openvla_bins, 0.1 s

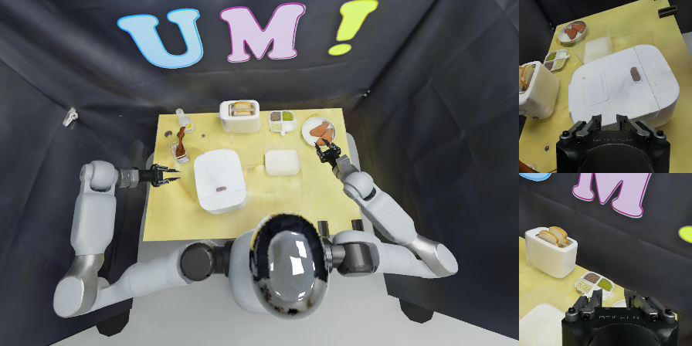R 266 -141 1027, -28 -65 71, 88 -47 -9, 33. L -349 7 993, 61 -3 79, 6 100 -1, 24. Camera 1250, -1 -33 -94

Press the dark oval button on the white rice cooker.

117 130 128 125 127 126 70 135 128 129 129 127 139 33
